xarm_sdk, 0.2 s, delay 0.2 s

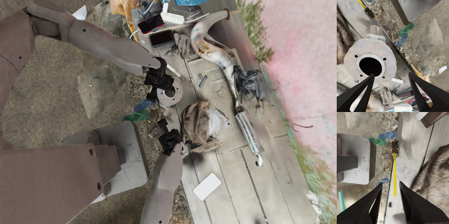R 416 39 47, -5 22 -97, 99 17 -1, 40. L 445 289 143, 1 -1 -100, -81 58 -1, 80. Camera 411 32 965, 4 14 -99, 96 -28 0
right.set_servo_cartesian([416.4, 38.8, 47.3, -179.2, -13.0, 99.4])
right.set_gripper_position(381)
left.set_servo_cartesian([444.7, 289.2, 142.8, -179.3, -0.1, -125.7])
left.set_gripper_position(752)

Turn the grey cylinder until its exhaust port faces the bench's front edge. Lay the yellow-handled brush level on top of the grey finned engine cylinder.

right.set_servo_cartesian([423.9, 39.7, 53.0, -179.9, -12.7, 99.6])
left.set_servo_cartesian([443.1, 287.6, 137.5, -180.0, -0.1, -126.7])
